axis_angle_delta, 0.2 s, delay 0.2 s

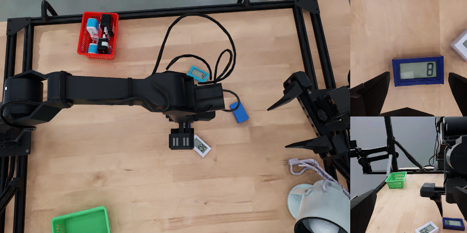R -59 -226 220, -25 97 2, 96 26 -8, 80. L 9 -35 44, -1 -15 -99, -100 7 0, 59. Camera -129 1 722, 21 -2 -98, -8 -100 0

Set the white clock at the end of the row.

right position: 0.0 0.0 0.0; rotation: -0.45 0.39 -0.80 0.1
left position: -2.8 -1.2 0.2; rotation: -0.26 0.21 -0.94 22.1
